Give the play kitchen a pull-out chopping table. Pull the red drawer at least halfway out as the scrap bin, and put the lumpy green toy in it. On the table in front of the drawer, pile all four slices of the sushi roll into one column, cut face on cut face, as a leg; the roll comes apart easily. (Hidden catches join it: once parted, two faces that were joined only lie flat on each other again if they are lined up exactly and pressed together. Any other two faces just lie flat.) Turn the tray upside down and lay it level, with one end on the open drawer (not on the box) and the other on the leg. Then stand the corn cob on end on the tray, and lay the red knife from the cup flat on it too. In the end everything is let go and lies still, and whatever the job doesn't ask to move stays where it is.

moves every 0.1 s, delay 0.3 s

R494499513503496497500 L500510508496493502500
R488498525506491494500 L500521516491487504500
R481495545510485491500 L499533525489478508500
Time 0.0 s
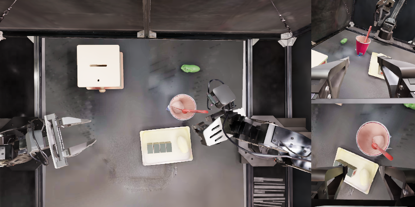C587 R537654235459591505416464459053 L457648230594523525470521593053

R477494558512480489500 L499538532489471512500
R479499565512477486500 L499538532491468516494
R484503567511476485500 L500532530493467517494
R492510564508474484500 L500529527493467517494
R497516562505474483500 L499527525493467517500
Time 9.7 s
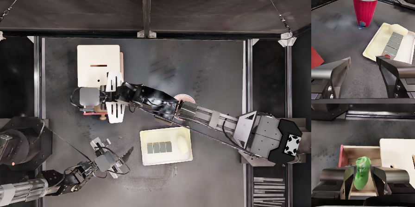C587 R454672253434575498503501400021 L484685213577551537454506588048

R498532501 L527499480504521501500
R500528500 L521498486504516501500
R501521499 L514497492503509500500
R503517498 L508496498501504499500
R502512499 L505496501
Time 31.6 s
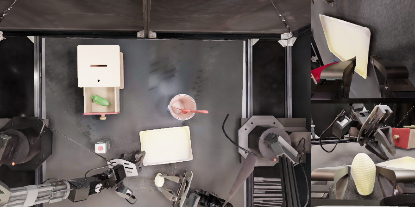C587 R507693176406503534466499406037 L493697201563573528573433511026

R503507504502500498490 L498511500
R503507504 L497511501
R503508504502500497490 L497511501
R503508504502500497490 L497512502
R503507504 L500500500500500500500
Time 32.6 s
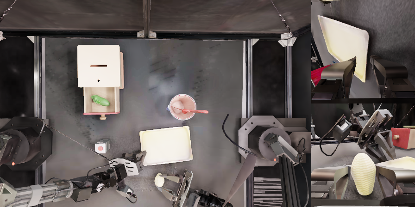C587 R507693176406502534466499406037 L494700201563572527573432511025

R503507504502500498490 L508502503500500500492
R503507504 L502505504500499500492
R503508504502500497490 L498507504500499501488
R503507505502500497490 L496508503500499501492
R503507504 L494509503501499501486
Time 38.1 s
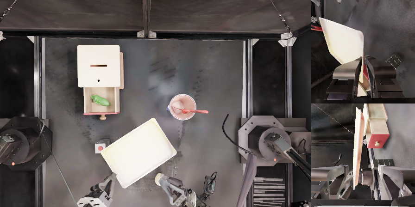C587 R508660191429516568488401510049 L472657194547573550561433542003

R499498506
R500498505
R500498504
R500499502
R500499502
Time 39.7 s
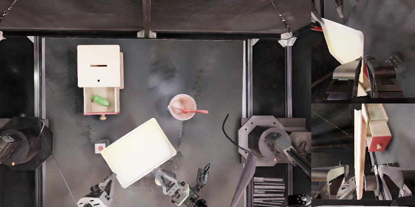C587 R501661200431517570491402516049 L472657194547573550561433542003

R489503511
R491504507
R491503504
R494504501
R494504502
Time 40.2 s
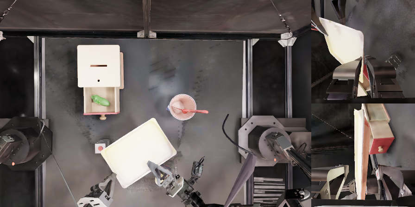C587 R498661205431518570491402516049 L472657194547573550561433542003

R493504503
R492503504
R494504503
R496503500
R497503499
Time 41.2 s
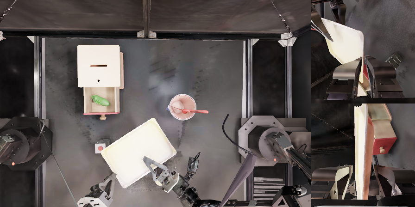C587 R494661207430518570491402516015 L472657194547573550561433542003

hold
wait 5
L500500500500500500520
L500500500500500500520
L500500501500500500514
hold
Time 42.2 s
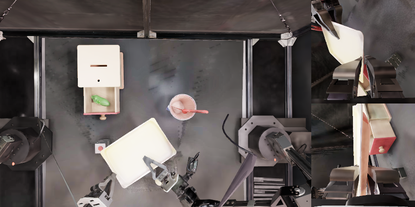C587 R494662207430517570491402516004 L472657193547573550561433542007

hold
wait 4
L495493495
L491485490
R498494501506497497497 L489481481492499498505
R496489504513494493497 L490481474484497496505
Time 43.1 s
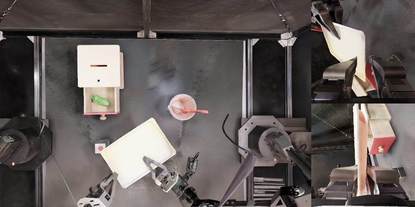C587 R494662207430518570491402516004 L472657194546573550561433542021

R493482506521491489497 L494487472475494494510
R492479509526490487497 L498494471469492493507
R490478511528490486497 L500497470465490494511
R489480511530491485497 L501497470464488495508
R488483512531492485497 L501498472465487497511
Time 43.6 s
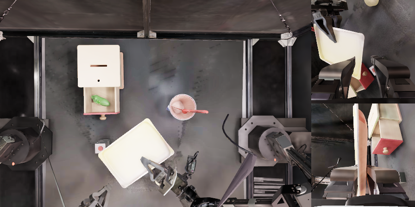C587 R492658208426512567480402496004 L468652184548580537556440557030

R487485513531493485497 L501499472466487497507
R486488513531494486497 L499502476471488499509
R485489514532495486497 L500502479475489500506
R484493514532496485497 L500502485481491501506
R483497514532497485497 L500502489485493501500
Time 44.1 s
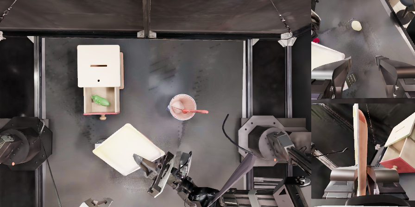C587 R486651213420499559462424447004 L468651170551586501539476589046

R481500515531498485497 L499502495492496501500
R479500515531499486497 L500501499496498500500
R479500515531499487497 L499502502
R479498515532499487497 L500501502
R479498516532499488497 L500502502
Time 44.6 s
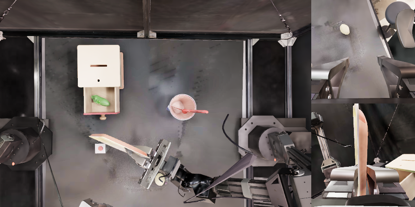C587 R478649220415488551452477415004 L469651164551585485530498595052

R480500515531500488497 L500502502
R481502515531500488497 L500501502
R482503512531500488497
R484506512530500488497
R486508511530499488497
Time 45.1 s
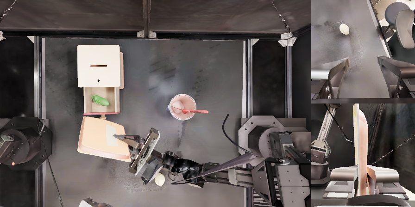C587 R469649227411481543454535418004 L469651164551585485529499596052

R487511509530499488497
R489513509530499487497
R490516508530499487497
R491517507530498488497
R492518506529498489497
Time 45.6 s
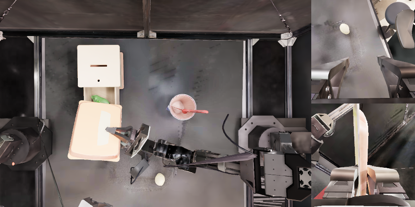C587 R463654231407481531467580450004 L468651165551585485529499596052

R493518507529498490497
R494518506522498493497
R495521505516499495497
R496519504507500498497
R497519502
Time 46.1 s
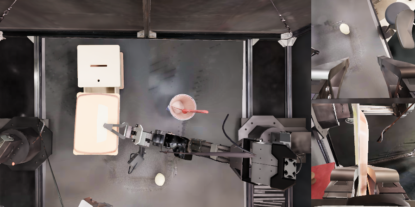C587 R460664232403486520485599495004 L468651165551585485529499596052

R498509502
R499500503498500503497
R499496503498500503497
R499495504497501502497
R499494504497501502497
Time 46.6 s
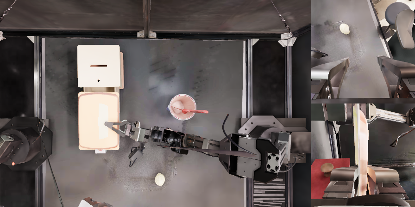C587 R460672232402488517488599504004 L468651165551585485529499596052

R499494503497501502497
R499495503497501502497
R500496502
R500496501
R500497501
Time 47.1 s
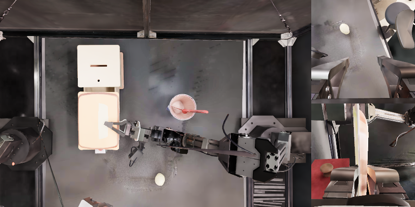C587 R459672233402487518487599502004 L468651165551585485529499596052

R500498500
R500497500
R500497500
hold
hold
R500498500
R500498500
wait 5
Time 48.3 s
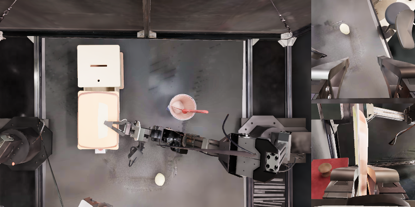C587 R459672233403486519487599501004 L468651165551585485529499596052

hold
R500507499499498499497
R501512499497496499497
R501517499498497498497
R502522501
R502522500500500497497
R501518500
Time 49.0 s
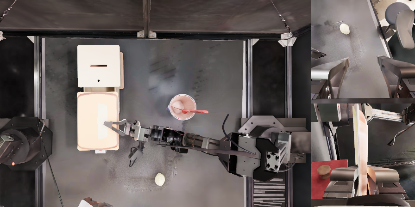C587 R459671233402486516485599499004 L468651165551585485529499596052

R501515499500500497537
R500512499500500498537
R500512499500500498527
R500511500500500498508
R501510499
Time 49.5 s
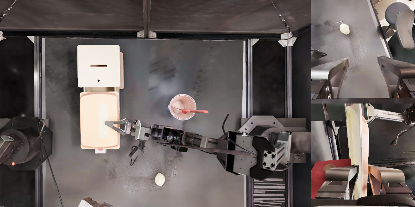C587 R459673233402486516486599499033 L468651165551585485529499596052

R501507499
R500503500
R500502500
hold
hold
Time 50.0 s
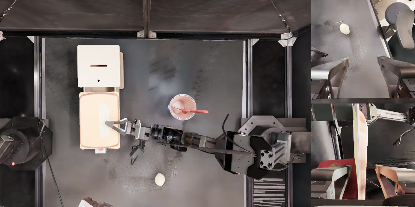C587 R460676233402488516487599499040 L468651165551585485529499596052

hold
R510500498
R520500496
R536500493 L511512504501500501500
R547493491 L523521508501499502500
R553490487498498498500 L540536513
R555488483496496495500 L550544515500499502500
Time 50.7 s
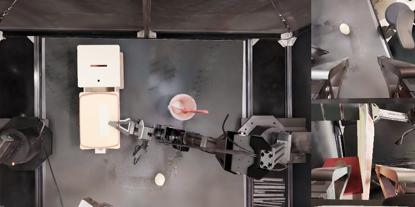C587 R465679233402489516489599499040 L469652165551585485529499596052

R560483475493493487500 L555546516
R565480470490490480500 L555547516
R568479472490490479505 L549542514498500499500
R571483475491491479505 L543536512
R564488485494495479500 L533525508498500497500
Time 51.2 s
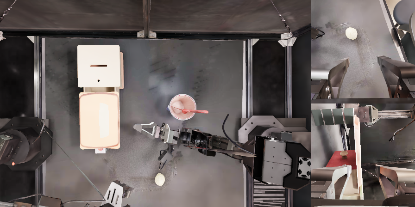C587 R490673227401503511502600492040 L489671172549586487528498596052

R557492494496498479500 L526518505499500497500
R549497504498502477500 L515508501
R543499509500504474500 L507502499
R540501513503508471500 L503498498
R537498517506510470500 L503497499
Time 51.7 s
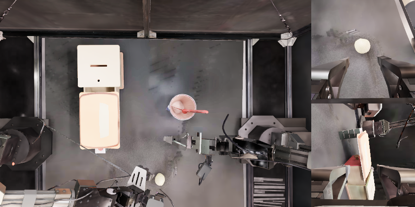C587 R515663221405532501531594484045 L503683177550585487528499596052

R535494518509513470500 L502498499
R535492519513515469500 L502498499
R532492519516516470500 L502498499
R530491518517516471500 L501498500
R524493515517515474500
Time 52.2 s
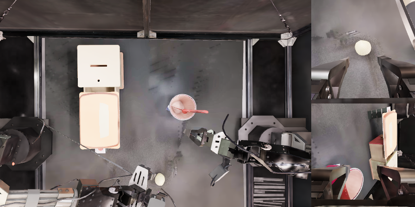C587 R532661229430568520566573482045 L503683177551585486528499596052

R520495512516514477500
R514497509513511482500
R510497507511508486500
R504498504507504492500
R501501501504501495500
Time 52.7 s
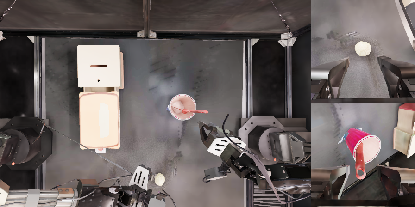C587 R544657236465579550584550479045 L504683177551585486528499596052

R499501499502500498500
R498501499
R498501498
R498502499
R498501499
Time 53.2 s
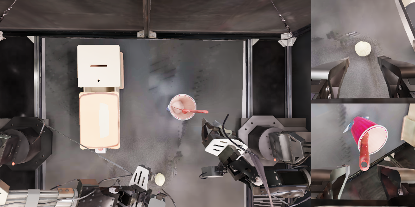C587 R545657237472578555585547477045 L504683177551585486528499596052

hold
hold
hold
hold
hold
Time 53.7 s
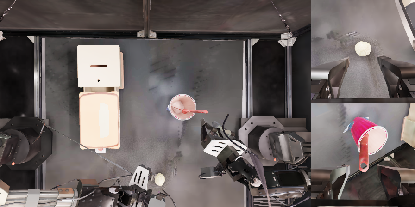C587 R545657237472578556586546478045 L504683177551585486528499596052

R497510507 L508513497
R494520514 L516526494
R496520515500501500500 L515526495
R500523517499502499500 L514523496
R499524517 L515522495
R501522515 L512519496
R502517512 L509514498
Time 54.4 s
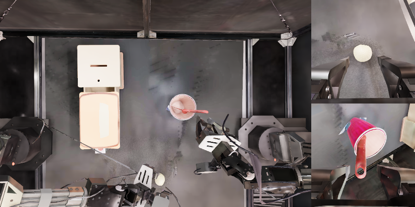C587 R541662240471578555586547479045 L508690175551585486529499596052

R504511507 L506507498
R505508505 L504503499
R506506504500502499460 L501502500499500500460
R506505503500502499460 L501501500499500500460
R507505503500501499470 L501501500500500500462
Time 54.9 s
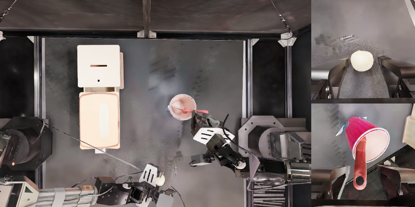C587 R539666243471578555586547479045 L511696174551585486529499596052

R507505503500501498481 L500501500500500500463
R506505503500501498481 L500501500500500500463
R504504502499501499481 L500501499500500500463
R513485500500500499490 L500489499
R520465499501499500490 L500476500
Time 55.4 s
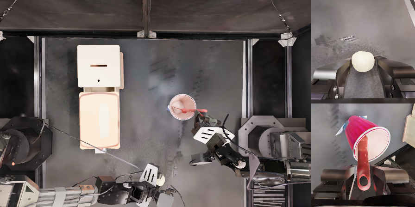C587 R540667244471578556585548478020 L512696174551585485529499596039

R520447499 L501458500
R514438498 L502443499
R504432497 L503436499
R498429496498501502490 L502436499
R496452496 L502455500
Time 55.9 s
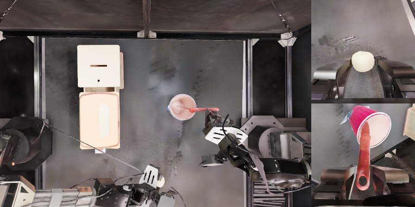C587 R547656245473578557586546478020 L511690174549586486529499596039

R497475497 L501474499
R496488498 L500487500
R496490498500498503490 L501489499
R495492498 L501488500
R495493498 L501489500
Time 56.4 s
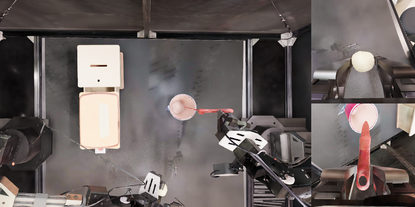C587 R549638245475579556586545475020 L511674174550586486529499596039

R496494499 L501491499
R497496499 L500495500
R498497499 L500497499
hold
hold
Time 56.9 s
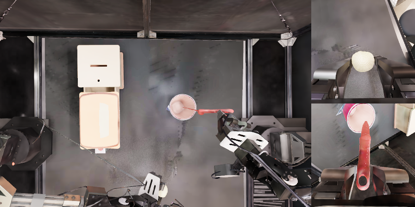C587 R548636244473579555586546476020 L512672174551585486529499596039

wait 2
L490498512500498501490
L479496525501496503490
L463496544501493505490
L453497556502491506490
L448497561501489505490
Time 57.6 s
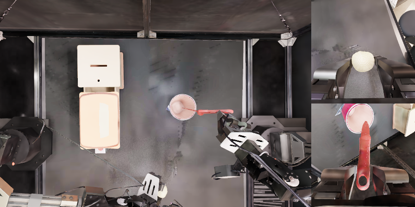C587 R547636244472579555585547477020 L509669177551585486528499596039

L446500560501489505490
L446500560501488504490
L445501560501487504490
L445502559501486503490
L445503559500484503490
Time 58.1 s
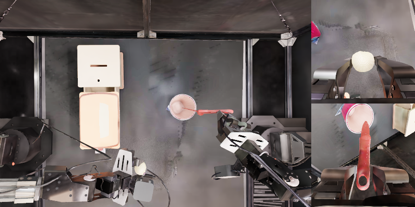C587 R547636244472579555585547477020 L491664199550586494513499599039

L445504558500483502490
L446505558500482502490
L448505555500480501490
L449505554501479501490
L457513544500482502490
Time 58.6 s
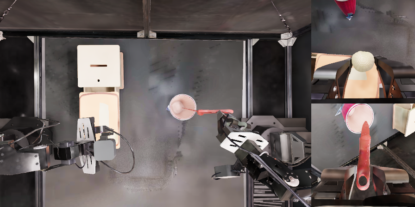C587 R547636244472579555585547477020 L466658228552585508485499599039

L466520535500485502490
L480528518499492503490
L491532506499498504490
L496532499498501505490
L497530498498501505490
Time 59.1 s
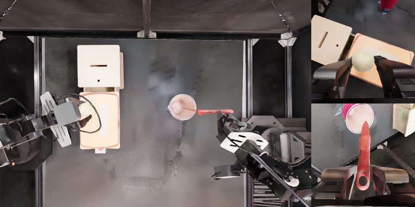C587 R547636244472579555585547477020 L449657247552582524459499591039

R486503501493504498490 L497528499498500504490
R473505501486507497490 L497529499498501505490
R454509506476511498490 L496524500498500505490
R441511507469512500490 L496520499499500505490
R433513508465511504490 L496517499499501505516
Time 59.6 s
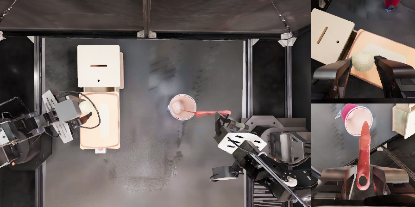C587 R543636243475583550586543472020 L449663247552582524460499592039

R430514506464508507490 L497516498498501505516
R430516505464505509490 L496517498498500505513
R430517504463503511490 L497516498498501505500
R431520503463502512490 L494504497498501504500
R432522503463501513490 L494490497
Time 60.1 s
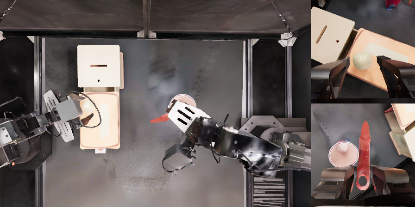C587 R513643245476597507580524445020 L449665248551583524460499591052

R434524503463500515490 L489473495
R435523504464500517490 L486459495
R438521504466500519490 L478458491
R440520503468500520490 L472461487
R452515503475501518490 L470467485
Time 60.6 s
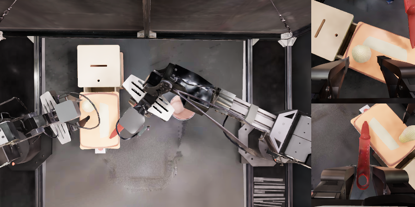C587 R483658245462581456579504438020 L445661245548585521461499592052

R465512504481501515490 L470471485
R481506503489501510490 L476477487
R492503503495501506490 L481482491
R497497503498501504490 L491489495
R499496504499501503490 L498493498
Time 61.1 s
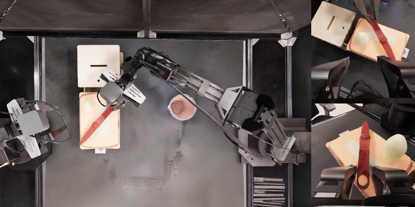C587 R464672245450554432579497439020 L431647239548585522461499592052

R501498503499501503490 L501496500
R501498503498501503490 L502496500
R502497502 L502496500
R502498502 L502496501
R502497502
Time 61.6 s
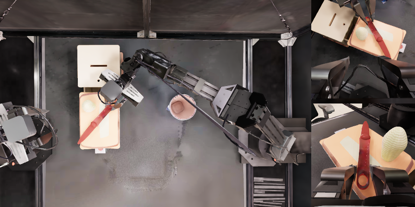C587 R463674245448551432579500439020 L429645238548585522460499592052

R502497502
R502497503
R503498503
R502497502
R502497502
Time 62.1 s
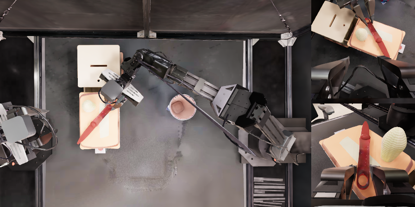C587 R462674245448551432579499439020 L429645238549585522460499592052

R502496502
R502498502
R502498502501501499515
R502498502500501499515
R502496502501500500512
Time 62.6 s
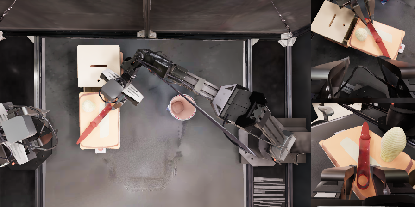C587 R462674245447550431579499439020 L429645238549585522461499592052

R501493500
R501493500
R500494500
R500494500
R499495501
